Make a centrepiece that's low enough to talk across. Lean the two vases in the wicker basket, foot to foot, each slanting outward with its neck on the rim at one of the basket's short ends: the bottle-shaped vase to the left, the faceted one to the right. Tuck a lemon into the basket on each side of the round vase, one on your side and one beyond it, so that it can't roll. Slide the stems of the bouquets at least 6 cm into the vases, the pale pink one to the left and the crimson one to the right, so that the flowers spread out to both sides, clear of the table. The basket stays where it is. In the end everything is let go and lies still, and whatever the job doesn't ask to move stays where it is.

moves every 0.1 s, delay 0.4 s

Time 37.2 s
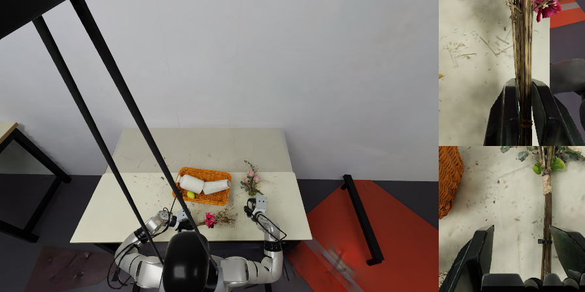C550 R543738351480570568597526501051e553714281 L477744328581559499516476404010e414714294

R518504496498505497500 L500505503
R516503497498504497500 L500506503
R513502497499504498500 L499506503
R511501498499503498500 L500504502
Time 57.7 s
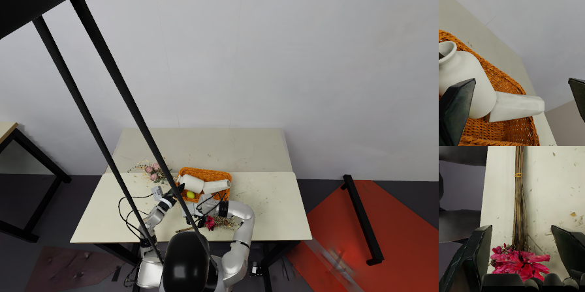C550 R479737331479596483481513597055e527689323 L458706364548503588555421473081e433730291

L497503499
L497503499
L498503499
L499502499
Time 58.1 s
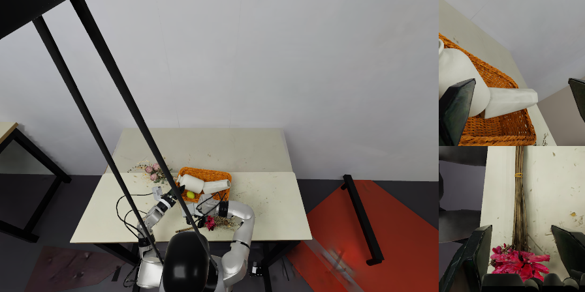C550 R479737331479596483481513597055e527689323 L459707363554500584553422466081e433730291

hold
hold
hold
hold
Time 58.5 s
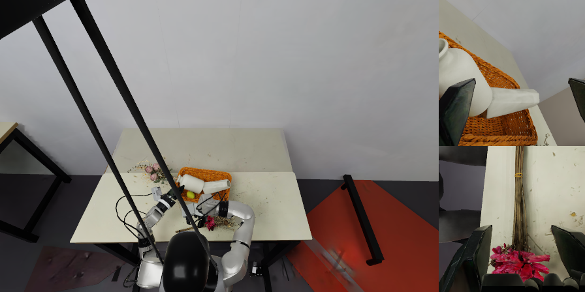C550 R479737331479596483481513597055e527689323 L458707363554500584553422467081e433730291

R498507499500499500481
R496514498500499500481
R494523497500499500489
R494528496
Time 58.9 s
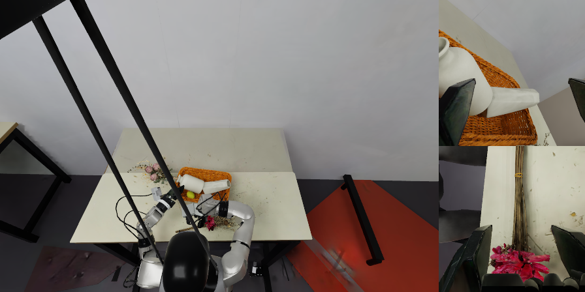C550 R479737331479596483481513597055e527689323 L458707363554500584552421467081e433730290

R494528496
R495525497
R497518498
R497514498
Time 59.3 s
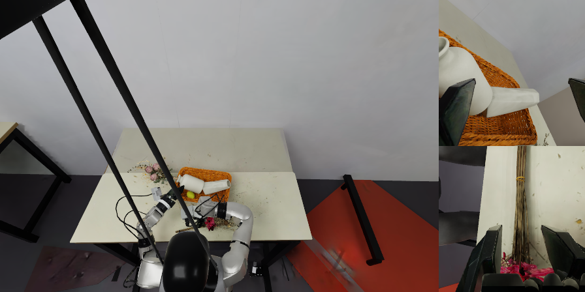C550 R478742330480596482480513597036e526692323 L458708363554500584552421467081e433730290

R498508499
R499504499
R500502499499499501464
R500501498499499501464
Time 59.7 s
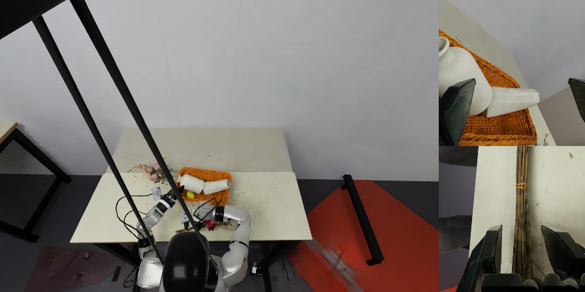C550 R476749329480596483481513597036e524697322 L458708363554500584552421467081e433730290

R500501498499499500478
R501502498499500500487
R500502498500500500488
R500501498500500500488
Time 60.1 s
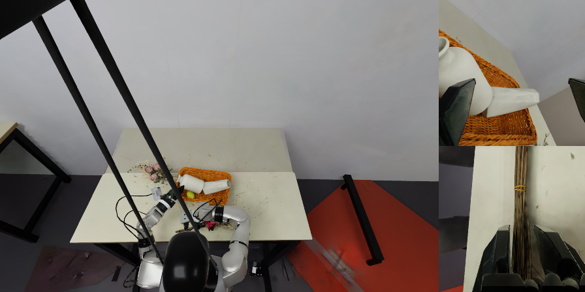C550 R476751330479596483480513597018e524698322 L458708363554500584552421467081e433730290

R500501498
R500501498
R500500499
R500498499
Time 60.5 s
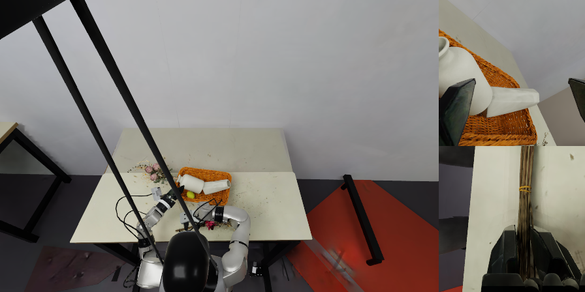C550 R476751330479596483480512597012e524698322 L458708363554500584552421467081e433730290

R502492499499501501490
R504485498499503501490
R507477498500507504490
R510471498500510506490
R518469502502512507490
R524470505503513506490
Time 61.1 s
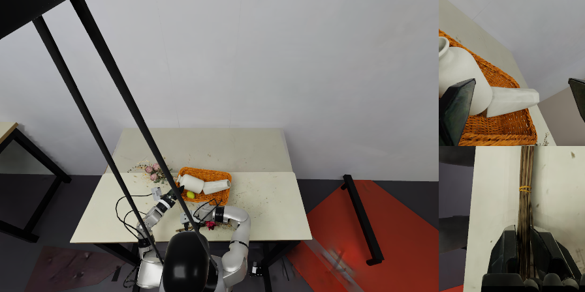C550 R477750329479596484481512597012e525698322 L458708363554500584552421467081e433730290

R527473511506510504490
R528475516507508502490
R527477518507505501490
R526477519507504500490
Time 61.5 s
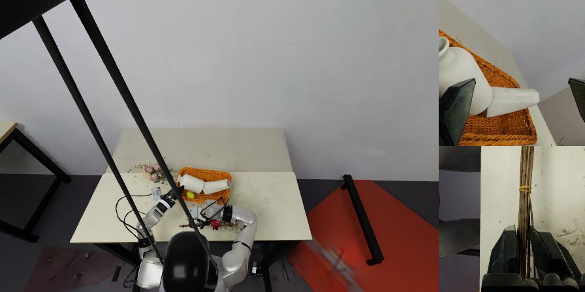C550 R483742330473595487494512599012e532695320 L458708363554500584552421467081e433730290

R527478521508503499490
R529479524509503498490
R521484519508502499490
R522484519508503499490
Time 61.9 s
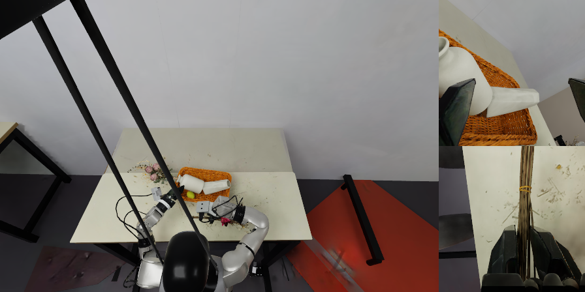C550 R494735335471596496505505600012e542690315 L458708363554500584552421467081e433730290

R525482521508503499490
R532478526509505498490
R522482520508503498490
R524482520508503498490
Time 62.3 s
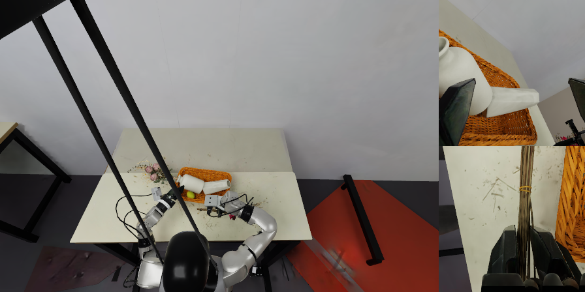C550 R503729341472596505508498600012e547685311 L458708363554500584552421467081e433730290

R527481521508503498490
R533478526510505497490
R524482520508503498490
R525482520508503498490
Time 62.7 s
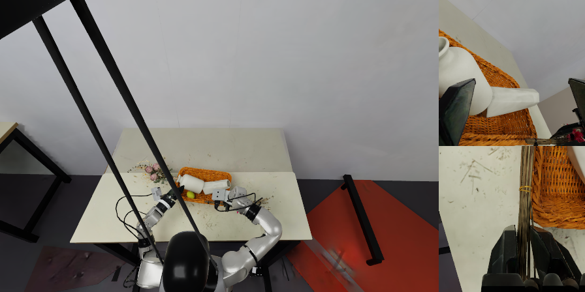C550 R511724348474596513513490599012e550682308 L458708363554500584552421467081e433730290

R528480521508504498490
R532478524509505498490
R532478523509504497490
R532478523509504497490
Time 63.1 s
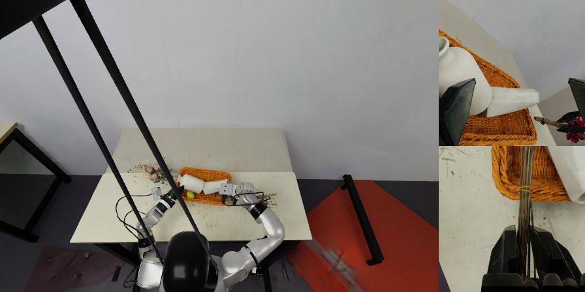C550 R520720355477595521516483597012e551680306 L458708363554500584552421467081e433730290

R522483516507503497490
R519485514507502497490
R516486513506500496490
R513487511505500497490
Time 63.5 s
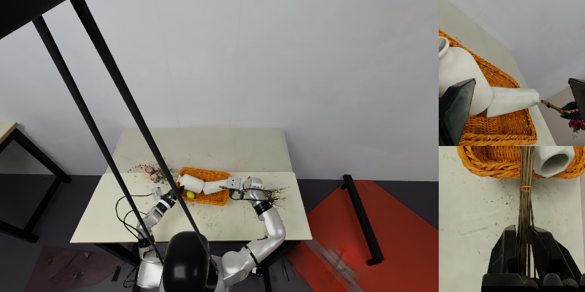C550 R530714362481594529520475595012e551679305 L458708363554500584552421467081e433730290

R511489510505500496490
R512490510505499495490
R509490509504499496490
R507491509504497494490
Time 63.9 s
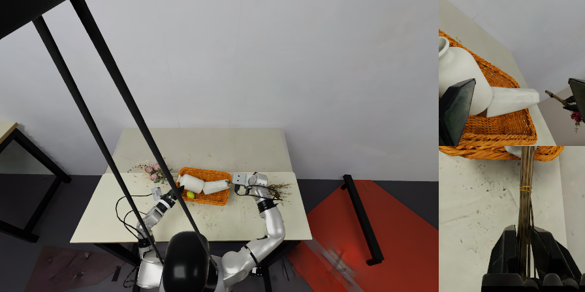C550 R536711367485592535520468593012e551678306 L458708363554500584552421467081e433730290

R507492508504496491490
R506494509505492486490
R505495509505490483490
R503496510505489481490
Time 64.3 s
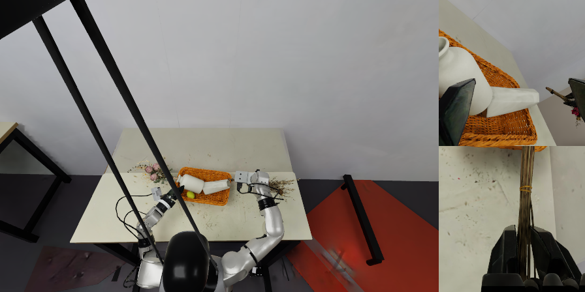C550 R539709369489592538517464592012e550678307 L458708363554500584552421467081e433730290

R502495510504489481490
R502495510504489482490e496492503
R503495510504488482490e496493502
R503497506503492488490
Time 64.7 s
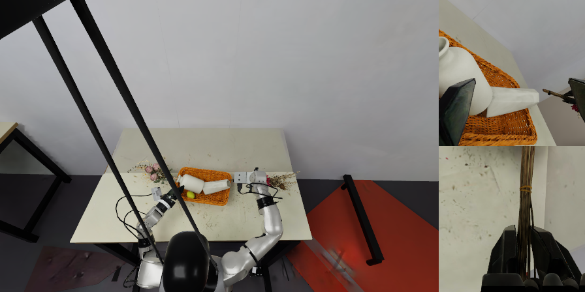C550 R541709372500591540503460591012e549677308 L458708363554500584552421467081e433730290

R503497503502497494490
R500495503502499498490
R501494502
R500494502
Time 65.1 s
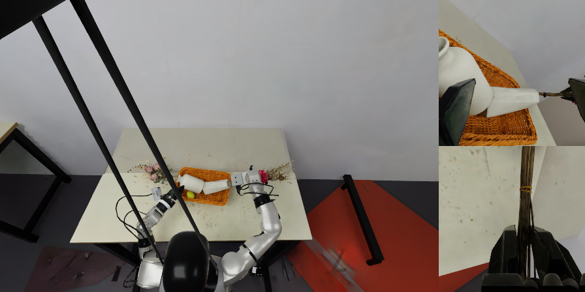C550 R541709374512589545481458589012e548676309 L458708363554500584552421467081e433730290

R501493502
R501494502
R501496502
R501498501
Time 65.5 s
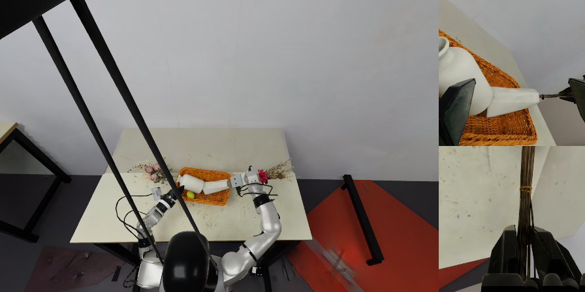C550 R541710375515588545477459588012e548676309 L458708363554500584552421467081e433730290

hold
hold
hold
R499500500 L495501499499497503500
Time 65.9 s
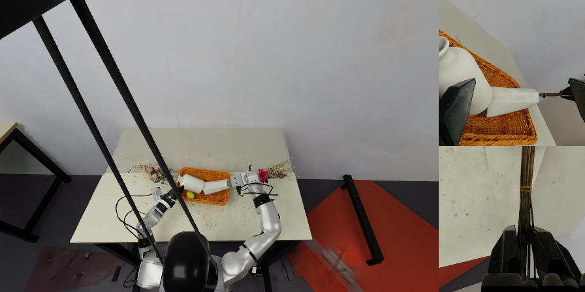C550 R541709375515587546477458588012e547676309 L458708363554500584552421467081e433730290

R498500500500499498490 L489503497498494506500
R495502500500498497490 L483504495498490509500
R493504500500498497490 L480504494498488511500
R489508500499498497490 L481503495499486513500
R487510500 L482502495499486513500
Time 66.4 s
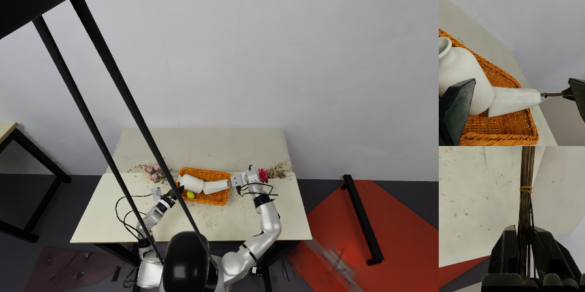C550 R541709375515587546477457587012e547676309 L457708363552502585554422469081e432731290

R485513501 L484502496498486514500
R483515501 L485504497497486514500
R481518501499500501490 L488503498498488513500
R480519501 L490503498498489512500
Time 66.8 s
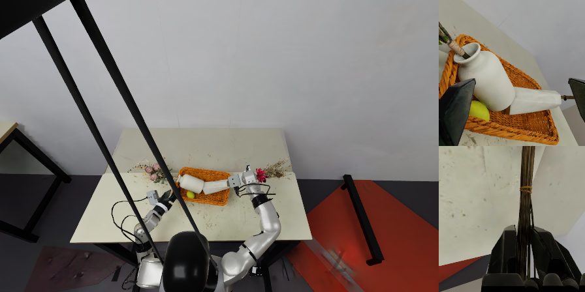C550 R538709375516586548474457586012e547676310 L451710360539511591567429479081e431731287

R479520502500501503490 L490503499498489511500
R477520502500501504490 L491503499498490510500
R478519502500501505490 L491502499498490510500
R480517502500501505490 L491502499498490510500
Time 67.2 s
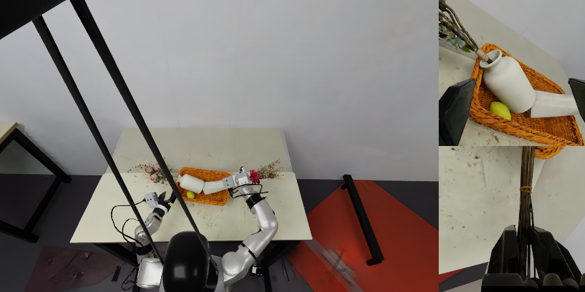C550 R532713376515587547473457586012e545678312 L447710359524518595580440491081e431731287

R482514501500501505490 L494501499499494507500
R485512500500501505490 L496501500500497504500
R491509499499501504536 L498501501
R493507499499500503536 L498501501
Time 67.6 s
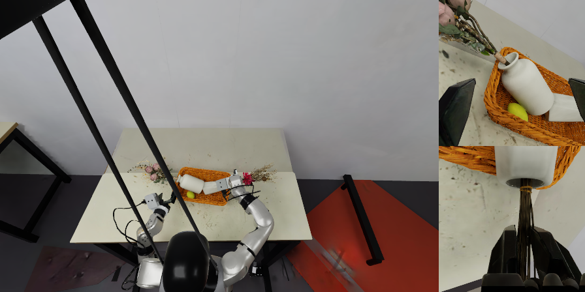C550 R524720376512587548475456586012e542681315 L444711358511523597586450503081e431731287

R496504499499500501528 L498501501
R498504498499500501509 L498501500
R498502498 L498501500
R498501497
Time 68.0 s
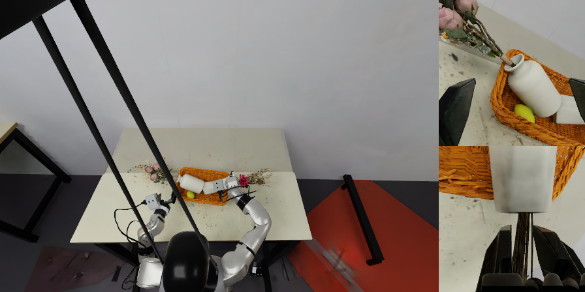C550 R520723377509587549477454586029e541683316 L444711358507523597588453505081e432731287

R498494493
R497487489
R497478485499500501534
R495474481499500501534
